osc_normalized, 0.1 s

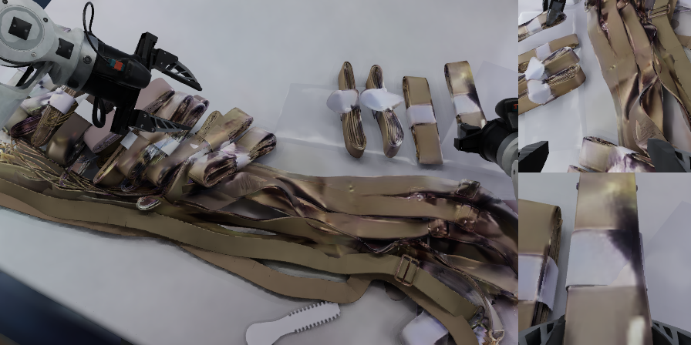R 619 -386 69, 65 17 -74, 26 -97 1, 41. L 488 124 264, 5 -76 -64, -95 17 -26, 58. Camera 154 -36 924, 35 5 -94, 14 -99 0

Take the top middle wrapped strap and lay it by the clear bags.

[0.002, 0.000, -0.034, -0.001, 0.003, 0.001, 1.00, 0.000, 0.000, 0.000, 0.000, 0.003, -0.005, -0.46]
